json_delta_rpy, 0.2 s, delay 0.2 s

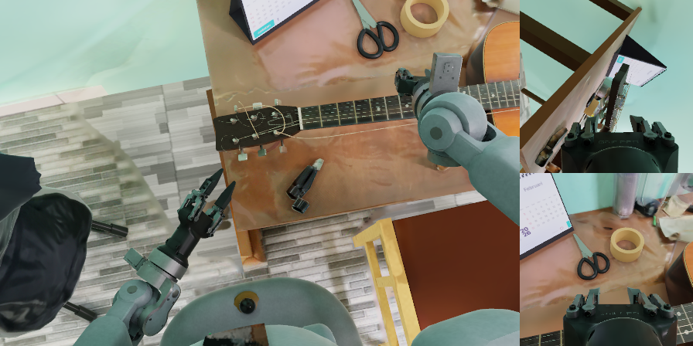R 482 -417 145, 57 -18 -80, -28 -96 2, 43. L 364 -19 78, 70 -71 -5, 41 34 85, 50. Camera 133 -38 1245, 19 -4 -98, -21 -98 0

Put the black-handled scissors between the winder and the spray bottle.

{"right": {"position": {"x": 19.9, "y": 1.4, "z": -11.3}, "rotation": {"roll": 0.1, "pitch": 0.5, "yaw": 2.9}, "grip": 0.42}, "left": {"grip": 0.50}}
